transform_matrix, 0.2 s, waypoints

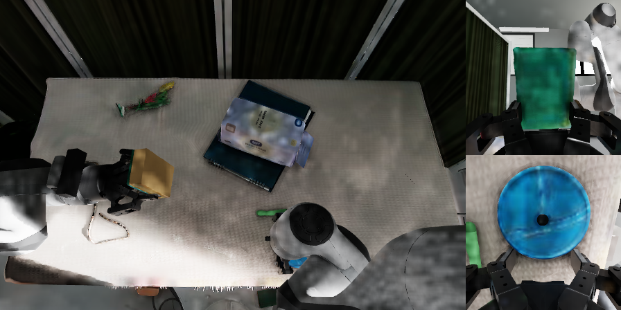R 303 -112 14, 0 2 -100, -99 -12 0, 70. L 383 162 262, 1 -93 36, -100 -1 1, 52. Camera 202 7 857, 38 1 -93, 7 -100 1
right matrix: 0.124 -0.992 -0.001 0.303 -0.992 -0.124 0.022 -0.112 -0.022 -0.002 -1.000 0.014; gripper: 0.070
left matrix: 0.001 -1.000 0.014 0.383 0.364 -0.013 -0.931 0.162 0.931 0.006 0.364 0.262; gripper: 0.052

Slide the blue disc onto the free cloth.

right matrix: 0.167 -0.986 0.003 0.302 -0.986 -0.167 -0.003 -0.164 0.003 -0.002 -1.000 0.017
left matrix: -0.009 -0.999 0.047 0.384 0.340 -0.047 -0.939 0.124 0.940 0.007 0.340 0.261; gripper: 0.012
